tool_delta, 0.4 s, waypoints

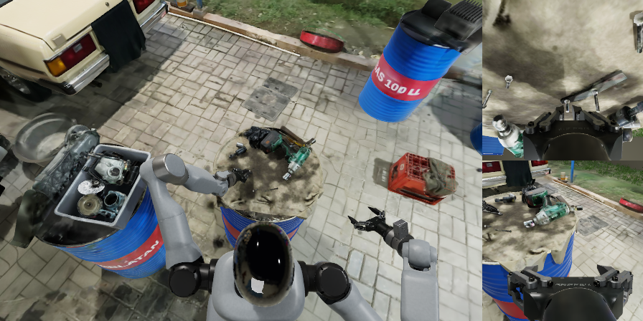R 505 1086 403, -30 60 75, 92 -2 38, 102. L 31 1229 682, 50 65 57, -75 0 66, 15. Camera 1252, -1 85 52, 100 1 0

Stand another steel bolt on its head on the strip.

L500501493500500500501
